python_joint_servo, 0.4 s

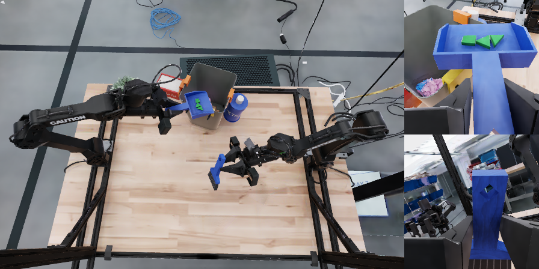R joints 10 82 32 57 -8 23, -90 -41 268, -30 95 10, 87 31 -37, 24. L joints 20 63 57 -22 1 0, 111 109 279, 27 -83 -50, -95 -31 1, 24. Camera -312 22 1031, 40 0 -92, 2 -100 0
right.servo_j([0.178, 1.437, 0.561, 0.989, -0.147, 0.398])
right.gripper.move(0.024)
left.servo_j([0.346, 1.094, 0.996, -0.389, 0.015, -0.008])
left.gripper.move(0.024)

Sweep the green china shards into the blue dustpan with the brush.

right.gripper.move(0.000)
left.servo_j([0.379, 1.176, 1.055, -0.381, -0.027, -0.037])
left.gripper.move(0.000)
